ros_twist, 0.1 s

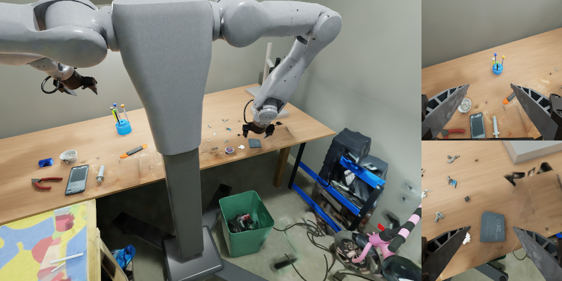R 150 -402 44, 39 -14 -91, -34 -94 0, 82. L 355 291 293, 54 -16 -83, -26 -96 1, 83. Camera -628 101 707, 75 -27 -60, -34 -94 -1

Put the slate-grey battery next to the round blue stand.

right_twist: {linear: {x: 0.004, y: -0.006, z: -0.029}, angular: {x: 0.00, y: 0.00, z: 0.00}}
right_gripper: {position: 0.082}
left_twist: {linear: {x: 0.000, y: 0.000, z: 0.000}, angular: {x: 0.00, y: 0.00, z: 0.00}}
left_gripper: {position: 0.083}
